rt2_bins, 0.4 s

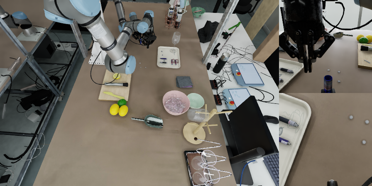R 425 17 119, 0 0 -100, -95 -32 0, 7. L 350 93 125, 31 -89 -34, -95 -33 0, 13. Camera 417 -1132 1011, -3 57 -82, 100 6 0

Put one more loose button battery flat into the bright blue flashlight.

0 94 161 164 128 128 128 255 128 128 128 128 128 128 254
